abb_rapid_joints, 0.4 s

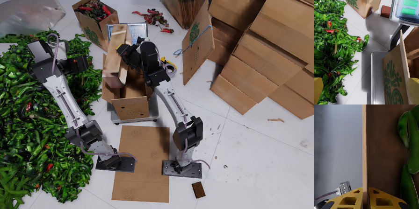R joints 32 102 104 -5 -26 79, 420 165 526, 52 85 -5, 10 -12 -99, 3. L joints 37 99 126 -74 24 13, 366 374 471, 74 5 -68, 20 -97 15, 94. Camera -116 -36 1073, 46 2 -89, 8 -100 2
T_ROB_R: MoveAbsJ [31.7,102.1,103.8,-5.2,-26.5,79.5], vmax, fine, tool0;
T_ROB_R: g_MoveTo 3.0;
T_ROB_L: MoveAbsJ [36.7,99.0,125.6,-74.3,24.4,12.6], vmax, fine, tool0;
T_ROB_L: g_MoveTo 94.0;

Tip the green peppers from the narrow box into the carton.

T_ROB_R: MoveAbsJ [35.0,99.1,83.7,27.3,-18.3,100.1], vmax, fine, tool0;
T_ROB_R: g_MoveTo 0.2;
